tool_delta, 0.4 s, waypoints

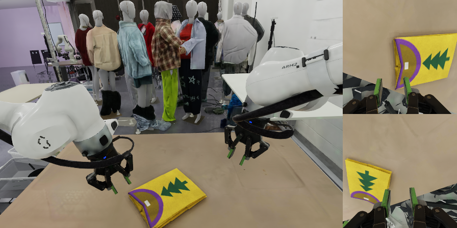R 190 401 500, -27 96 1, 76 22 -61, 31. L -181 441 443, 19 98 11, 81 -22 55, 36. Camera 567, -2 42 91, 100 6 0

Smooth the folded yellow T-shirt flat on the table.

R500500500500500500499 L588481461501486502499
